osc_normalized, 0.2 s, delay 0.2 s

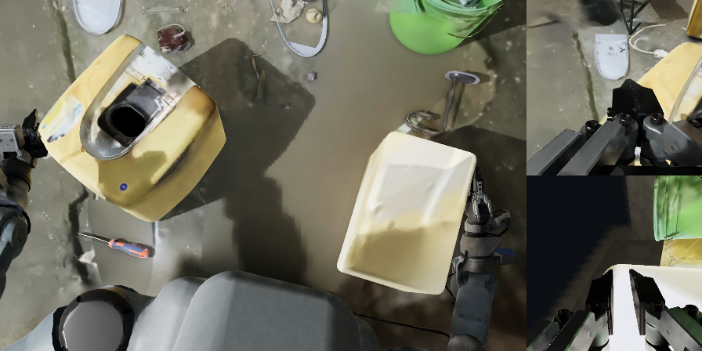R 478 -421 266, 89 29 35, 33 12 -94, 15. L 337 568 433, 88 24 -42, 26 -97 0, 0. Camera 104 17 1443, 20 5 -98, 23 -97 0

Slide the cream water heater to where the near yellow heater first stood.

[-0.012, -0.092, 0.007, -0.001, -0.003, -0.044, 0.69, 0.000, 0.000, 0.000, 0.000, 0.000, 0.000, 1.00]
